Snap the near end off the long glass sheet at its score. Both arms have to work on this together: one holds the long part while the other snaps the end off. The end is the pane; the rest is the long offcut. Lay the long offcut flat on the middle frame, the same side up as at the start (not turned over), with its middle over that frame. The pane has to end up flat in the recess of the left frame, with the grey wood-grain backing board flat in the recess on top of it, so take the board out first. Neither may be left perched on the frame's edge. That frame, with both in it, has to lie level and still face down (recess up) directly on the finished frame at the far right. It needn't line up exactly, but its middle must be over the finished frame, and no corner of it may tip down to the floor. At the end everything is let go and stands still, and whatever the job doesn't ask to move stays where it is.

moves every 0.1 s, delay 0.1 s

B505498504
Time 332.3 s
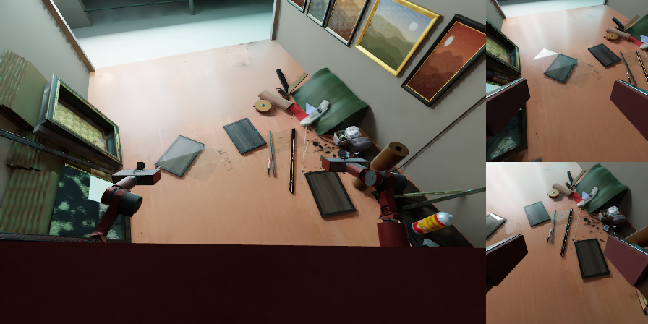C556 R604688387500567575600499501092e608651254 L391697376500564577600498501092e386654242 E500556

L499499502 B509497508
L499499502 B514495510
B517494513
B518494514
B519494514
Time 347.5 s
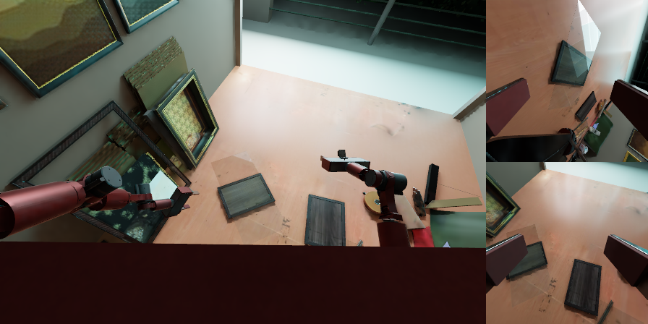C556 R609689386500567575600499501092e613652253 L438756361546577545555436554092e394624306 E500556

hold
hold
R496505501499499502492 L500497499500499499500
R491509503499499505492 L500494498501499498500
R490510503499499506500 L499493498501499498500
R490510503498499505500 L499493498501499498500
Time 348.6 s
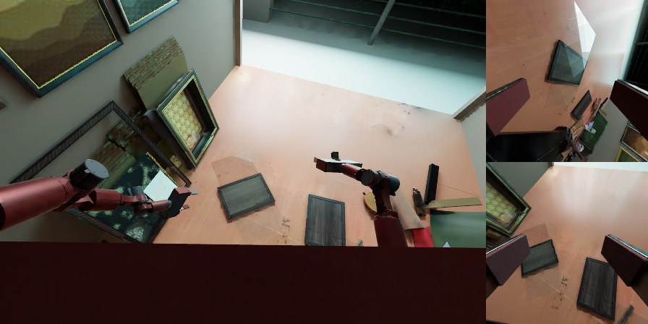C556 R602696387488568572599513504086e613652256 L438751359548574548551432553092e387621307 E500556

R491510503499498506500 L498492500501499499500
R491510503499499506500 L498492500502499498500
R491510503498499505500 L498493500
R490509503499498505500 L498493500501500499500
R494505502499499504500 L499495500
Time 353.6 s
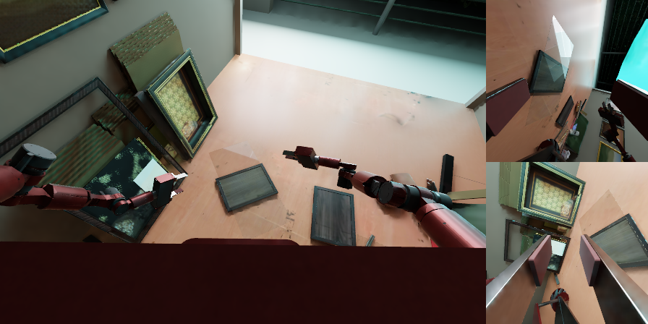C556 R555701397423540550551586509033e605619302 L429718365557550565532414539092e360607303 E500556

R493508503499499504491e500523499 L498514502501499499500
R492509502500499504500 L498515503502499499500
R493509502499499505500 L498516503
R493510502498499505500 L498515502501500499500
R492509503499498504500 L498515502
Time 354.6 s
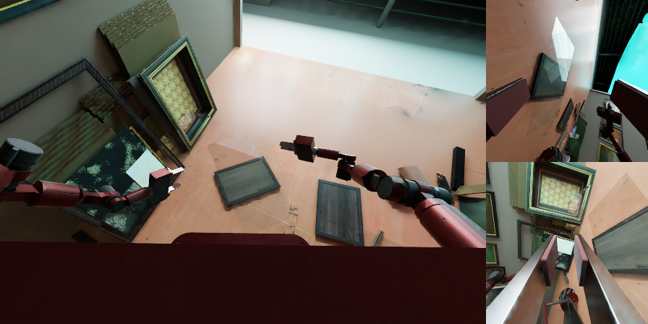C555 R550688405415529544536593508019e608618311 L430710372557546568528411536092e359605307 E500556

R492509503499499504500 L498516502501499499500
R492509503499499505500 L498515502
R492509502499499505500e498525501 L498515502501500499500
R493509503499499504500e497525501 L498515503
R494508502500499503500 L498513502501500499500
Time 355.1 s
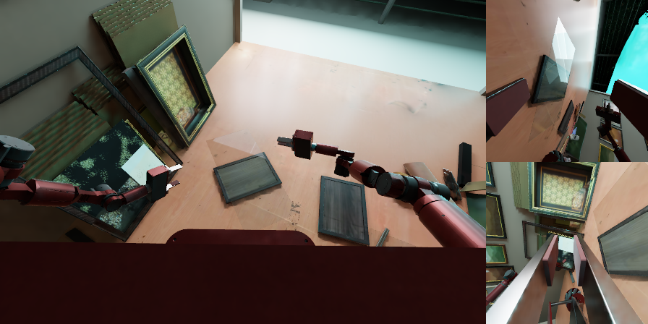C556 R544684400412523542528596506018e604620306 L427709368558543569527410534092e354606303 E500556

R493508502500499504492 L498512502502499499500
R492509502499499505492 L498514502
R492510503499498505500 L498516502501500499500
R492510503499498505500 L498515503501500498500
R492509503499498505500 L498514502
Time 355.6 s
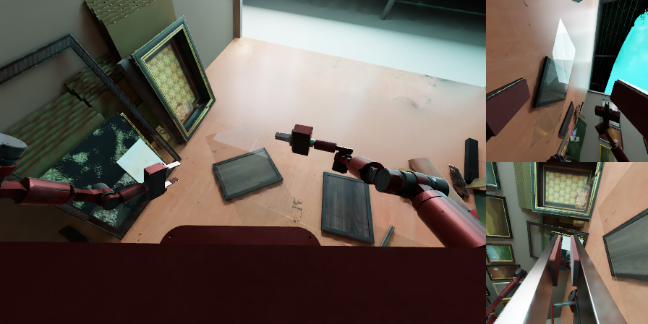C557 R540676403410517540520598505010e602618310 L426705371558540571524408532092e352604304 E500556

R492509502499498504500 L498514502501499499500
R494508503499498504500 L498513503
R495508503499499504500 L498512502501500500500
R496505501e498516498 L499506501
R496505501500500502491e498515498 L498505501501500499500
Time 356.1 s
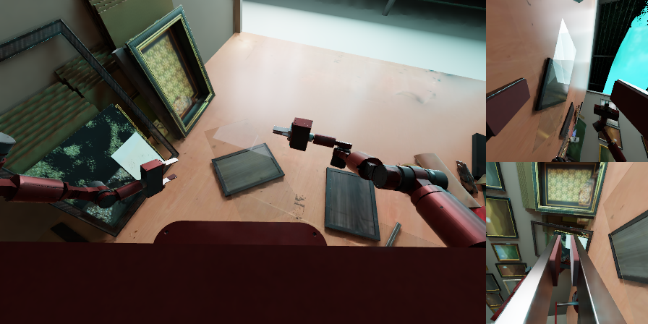C556 R536661412408511537513599503010e601608321 L425692378558538572523408531092e350594309 E500556

R495506501499499503491 L498506502
R495506501499499503500 L499507501
R496506502 L499506502501499499500
R496505502500499502500 L498505502
R496504501499499503500 L499506501
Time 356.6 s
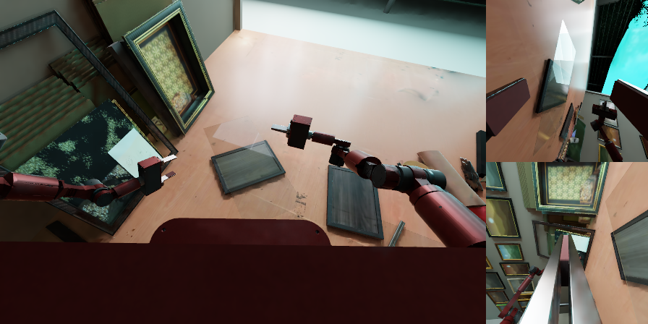C556 R527662406407508536509600503000e593613314 L418692373558536573521407529092e341596303 E500556

R496505501 L498506501
R497504501500499502500e496509500 L499503501
R497504501e496513499 L499504501501500500500
R497503501499500501500 L499504501
R498502501499500502500 L500503500
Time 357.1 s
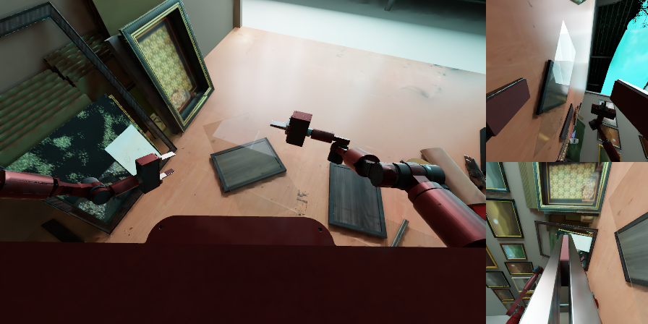C556 R531655406407505536506600502000e597610314 L423686374558536573521407529092e344591303 E500556

R498503501 L500503500e495508496
R498504500500499501500 L499504501501500499500e494510495
R498502501 L499503500
R498503501500500502500 L499504500
R497503500 L499503501
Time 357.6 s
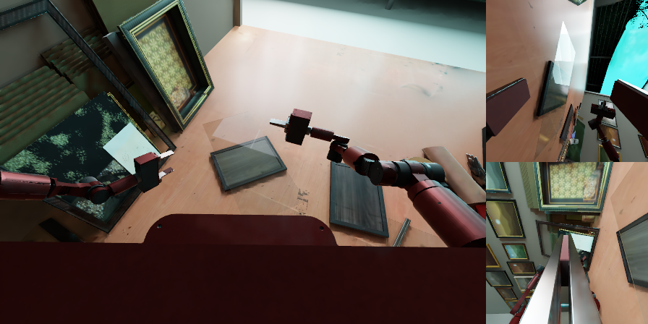C556 R532654406407503536503600501000e597610314 L424685375559534573521406528092e343592304 E500556

R497504501 L499504501
R498503501499499501500 L500502500
R498503501e496512501 L500503500e493509495
R498503501500500501500e495509499 L499504501
hold
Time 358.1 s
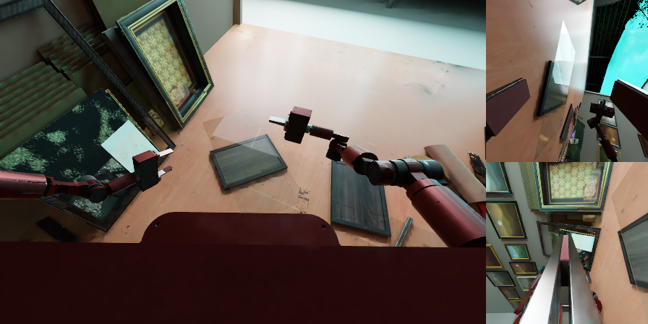C556 R531651408406501535501600500000e597609316 L425682375558534574520406527092e343591302 E500556

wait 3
R500501500e500501500
R499503499499500500500e500501500
R498507498498500499500e500501500
R497509497497499498500e500501500
R496512496495499498500e501501499
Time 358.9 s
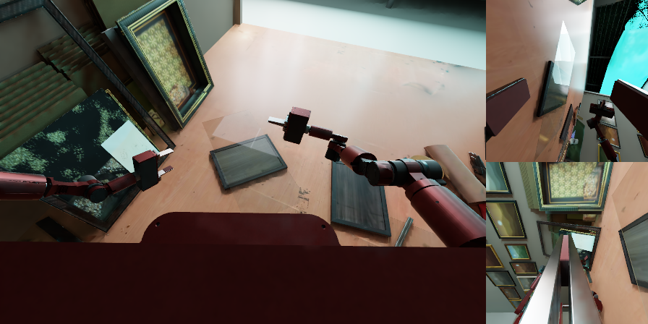C556 R530652408406501534501600499000e597610316 L425682375558534574520406527092e343591301 E500556

R496514495494499498500e501501499
R496516494494499497500e501502499
R495518493493498497500e502502499
R494519491492498496500e502502499
R494521491492498496500e502502498
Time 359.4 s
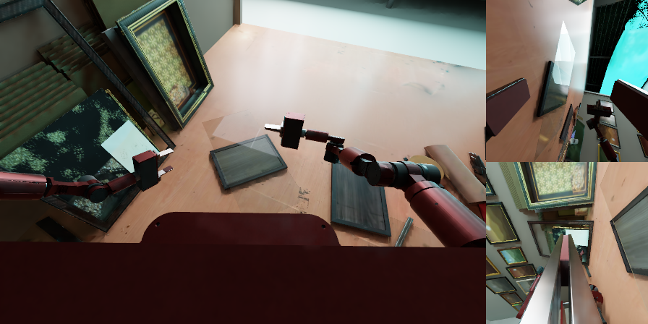C556 R527659404405510531506599488000e597610316 L425682375558534574520406527092e343591301 E500556

R494523490492499496500e503502498
R494523489492499495500e505502498
R495524487491498494500e509502498
R496524487491498494500e511502497
R496524486491499494500e513502497
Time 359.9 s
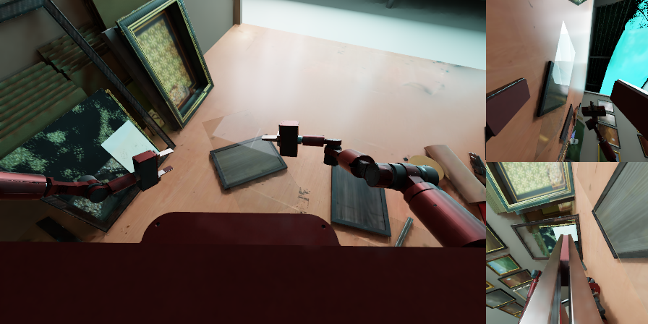C556 R524673398406525525517594470000e596611315 L425682375558534574520406527092e343591301 E500556

R497524486491499494500e515502496
R499524486491499493500e510503497
R499523486493499493500e510502497
R501522486493499493500e513504496
R503522487493500492500e513506494
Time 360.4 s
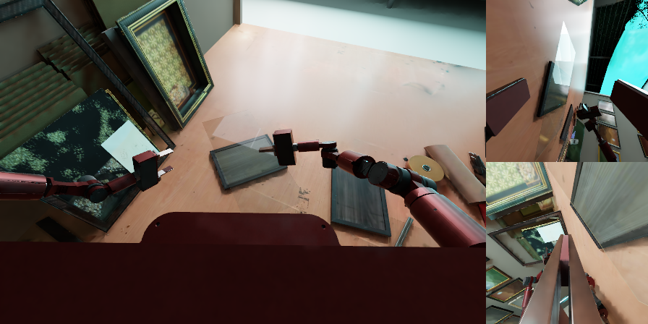C556 R522686390410539517529585456000e599612314 L424682375558534574520406527092e343591301 E500556

R504521489494500492500e513506494
R506521490494500493500e509504496
R506520491495501492500e511503497
R509518493496501492500e516504496
R509516494497501492500e511504495
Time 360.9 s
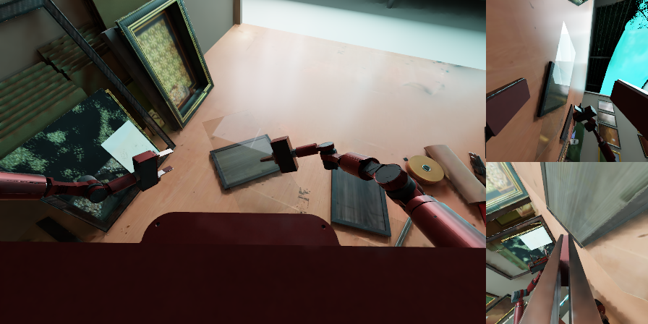C556 R525697385417554513540574446000e603614312 L424682375558534574520406528092e343591301 E500556

R511517496498502492500e513505495
R513515499499502493500e512505495
R515514501499503492500e511505495
R516513503500504492500e512505495
R517512504501503493500e511505495
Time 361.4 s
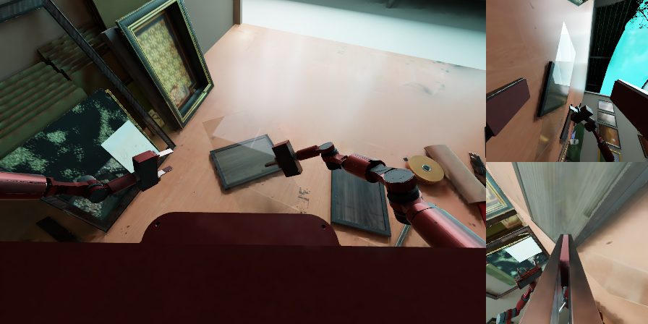C556 R532706384426566514548566442000e607616310 L424682375558534574520406528092e343591301 E500556

R518510506502503493500e509505495
R518509508502504493500e510505495
R519509509503505494500e510505495
R519507510503505494500e510505494
R521506511503505494500e508505495
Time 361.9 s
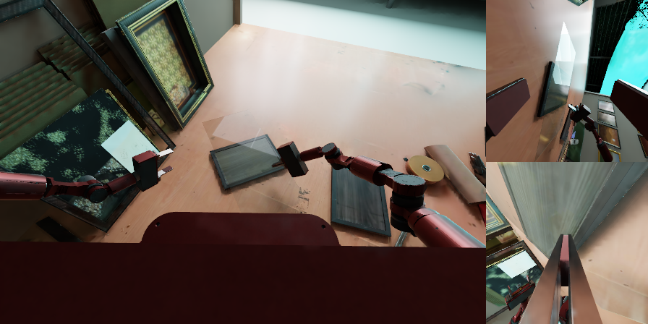C556 R543712388438575523552561440000e612618307 L424682375558534574520406528092e343591301 E500556

R521505512504504494500e508505495
R521504511504504495500e508505495
R520503511504505496500e509505495
R520503512504505496500e508505495
R520501512504504496500e506504495
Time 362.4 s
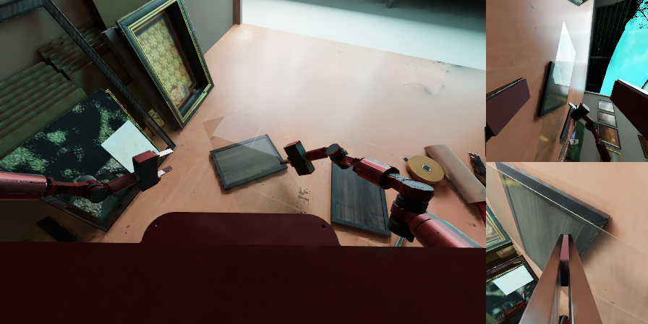C556 R553715394447579532552560439000e615620304 L424682375558534574520406528092e343591301 E500556

R518500511504504496500e507504495
R517501509504504496500e506504495
R516500509503504497500e506504496
R514499508503503498500e505503497
R512499507503503498500e505503497
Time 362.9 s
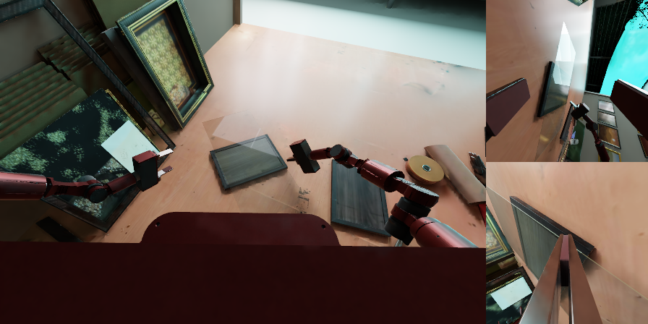C556 R564715400456579542551561439000e618622302 L424682375558534574520406528092e343591301 E500556

R511499506502503498500e504503497
R508499505e503502498
R505499503501501499500e503502499
R503499502e504502498
Re503501499
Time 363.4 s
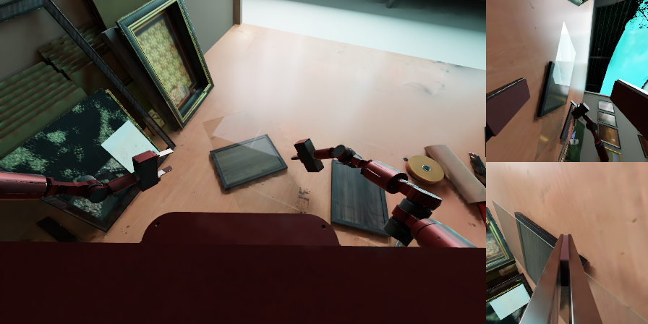C556 R570716403461579546550561439000e619623301 L424682375558534574520406528092e343591301 E500556

hold
hold
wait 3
R497504500
R494510499501501500500
R492511499
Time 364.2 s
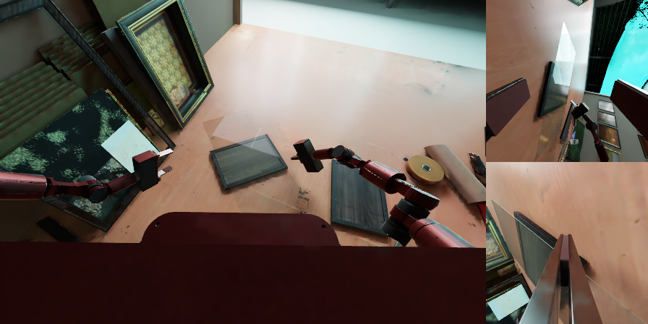C556 R569716403461579547551561439000e618623301 L424682375558534574520406528092e343591301 E500556

R492511499500501501500
R493508499
R493509499
R493511499
R491511498500502500500
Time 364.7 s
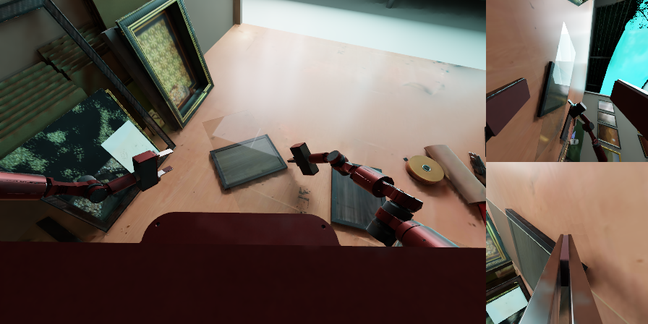C556 R566723403461579548550562439000e608626300 L424682375558534574520406528092e343591301 E500556

R493507498
R493502497
R492500497
R491500493
R491500490
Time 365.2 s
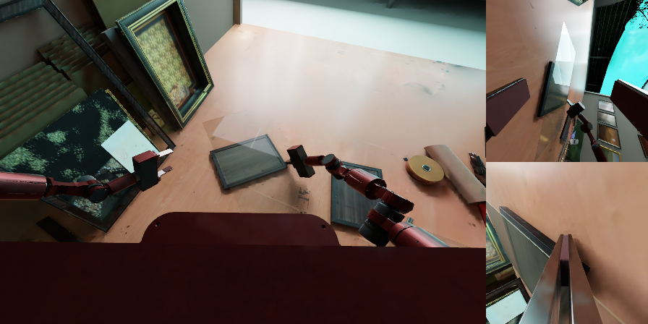C556 R563725402462578550548562438000e604627299 L424682375558534574520406528092e343591301 E500556

R492500489500498500500
R494500490
R494500491
R492500490
R492499489
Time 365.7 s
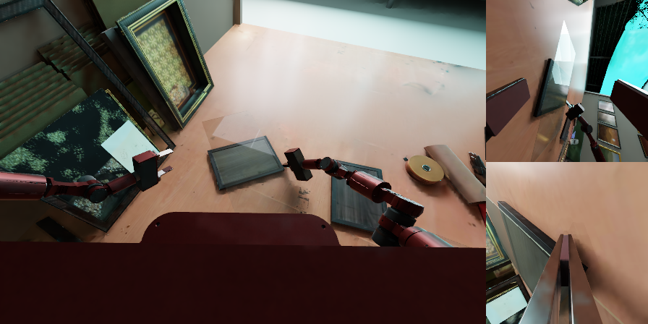C556 R558725397462578549548562438000e611628297 L424682375558534574520406528092e343591301 E500556

R493499491500498500500
R493500492
R491500490
R490500489
R493500491
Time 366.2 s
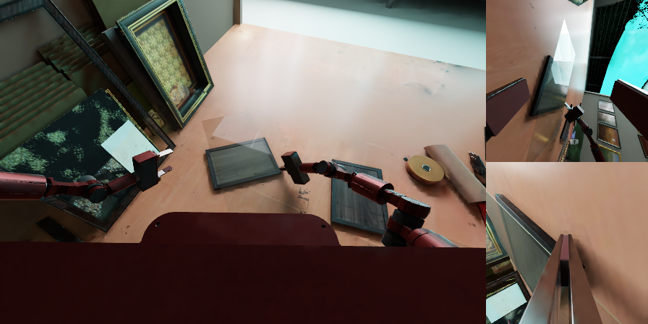C556 R554725392461578549549562439000e615628296 L424682375558534574520406528092e343591301 E500556

R493499492500498499500
R491499491
R490500491
R492500492
R492499492
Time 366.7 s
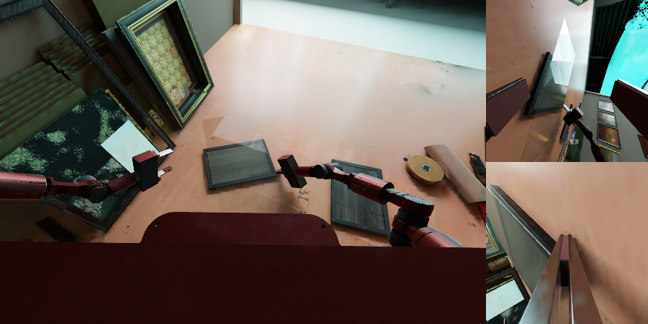C556 R549726387461579548550562439000e617627297 L424682375558534574520406528092e343591301 E500556

R490499492
R489499491501498500500
R491499493
R492500493
R490499492
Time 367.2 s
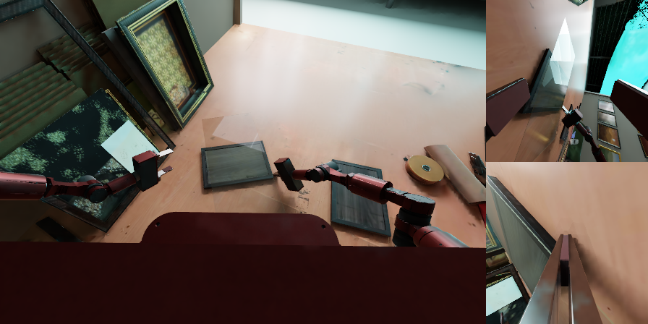C556 R545726383460578547551562440000e618626297 L424682375558534574520406528092e343591301 E500556

R489499491
R490500493
R490499493500498500500
R489499492
R488499492
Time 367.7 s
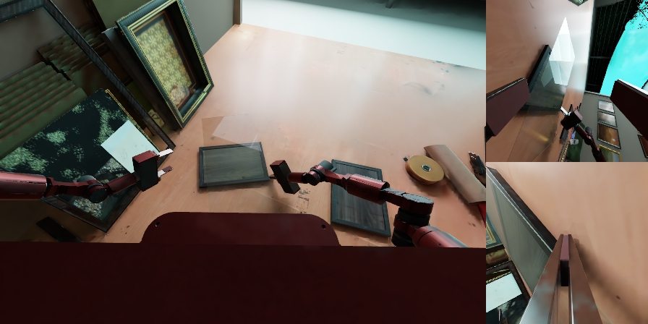C556 R539725379459578547551562441000e617627297 L424682375558534574520406528092e343591301 E500556

R490499493
R490500493
R488500493
R487499493500499500500
R489499493
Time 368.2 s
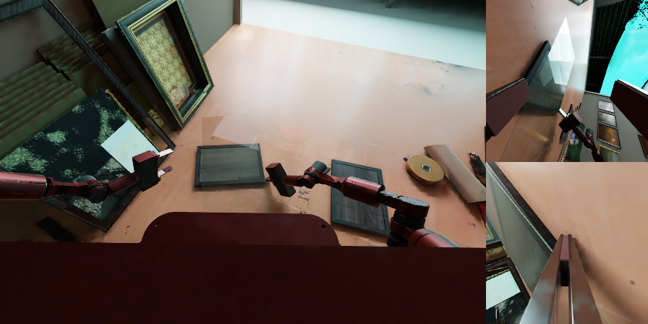C556 R534726375459578547552562441000e615629296 L424682375558534574520406528092e343591301 E500556

R490499494
R488499493500499500500
R487500493
R489500494
R489499494500499500500
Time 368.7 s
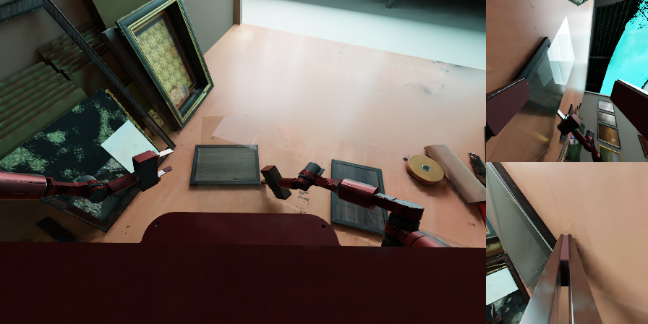C556 R529726372459579546553562441000e612630295 L424682375558534574520406528092e343591301 E500556

R488499494
R487499494
R489499494
R498496496
R507492498
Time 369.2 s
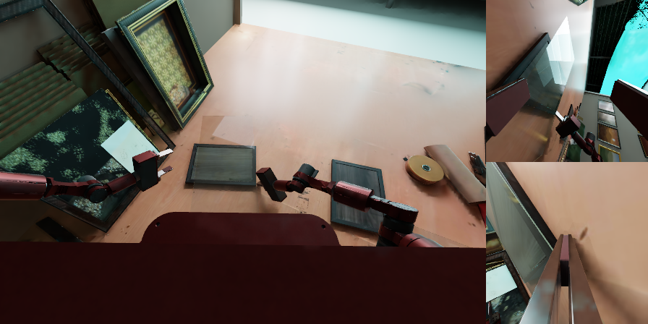C556 R523726369459579546553562442000e609632294 L424682375558534574520406528092e343591301 E500556

R511491499
R508493500
R507492499500499500540
R507489499500499500540
R508489499500500500524
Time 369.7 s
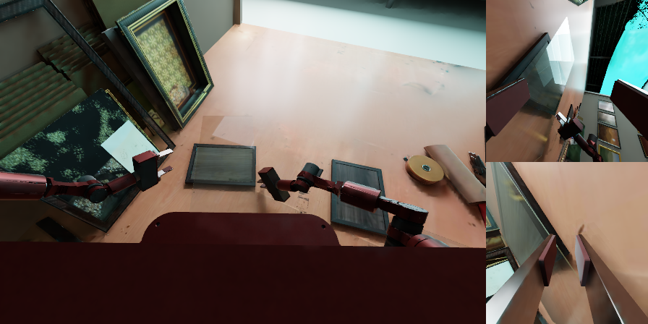C556 R526722367458578545554562443031e615631293 L424682375558534574520406528092e343591301 E500556

R508488500500500500506
R506492500
R505492499500500500540
R506489499500500500540
R507487500500500500520
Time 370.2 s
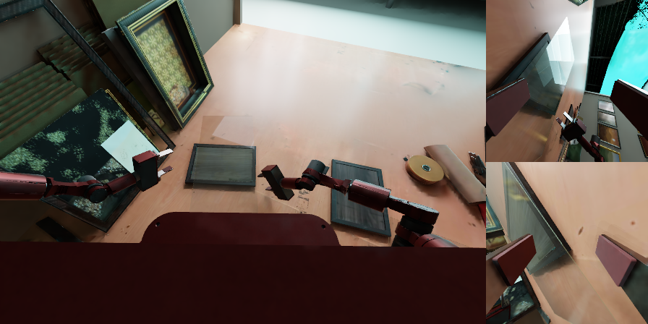C556 R529716367457578545554562443079e621630293 L424682375558534574520406528092e343591301 E500556

R506487500500500500506
R506489499
R504494500
R502498500
hold
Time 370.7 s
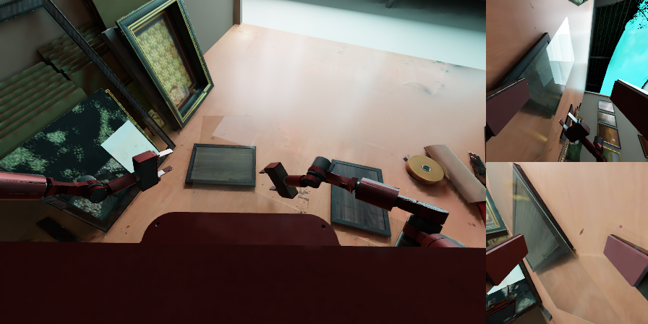C556 R531711366457578545554562443092e625629293 L424682375558534574520406528092e342591301 E500556

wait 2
B502504503
B503509506
B504513508
B504516510
B503513508
B502509505
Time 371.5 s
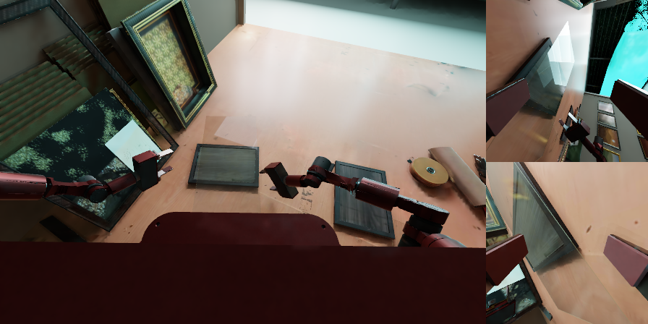C556 R528714366458578545553562442092e621632291 L421685376559534573520406527092e339594303 E500556

hold
hold
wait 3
R498499500e499500500
R494499498500499502500e499499501
R489499496501498504500e501497503
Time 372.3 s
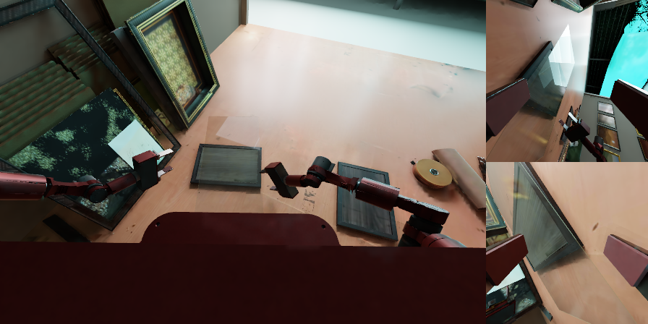C556 R527711366457578545553562443092e620628292 L420682375558534574520406527092e338591302 E500556

R485498495502496506500e502495504
R482497493502495508500e503494505
R481495492501496510500e503494506
R482494493502497511500e503493506
R484494494502497512500e503492507
